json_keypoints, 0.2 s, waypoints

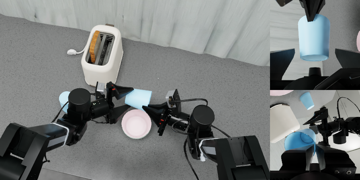R 355 -30 218, 31 95 -6, -82 30 49, 4. L 389 28 203, 50 -83 -25, -34 7 -94, 83. Camera 64 -4 991, 41 2 -91, 9 -100 2
{"right": {"points": [317.3, -144.1, 224.7, 364.3, -33.8, 212.0, 344.8, -26.7, 223.7]}, "left": {"points": [328.1, 127.4, 232.6, 370.9, 31.8, 154.7, 406.1, 24.3, 250.9]}}

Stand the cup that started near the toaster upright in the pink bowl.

{"right": {"points": [312.7, -152.0, 231.2, 359.2, -42.9, 211.0, 343.2, -36.0, 220.8]}, "left": {"points": [318.7, 144.7, 240.8, 362.3, 54.7, 156.6, 396.3, 40.3, 253.6]}}
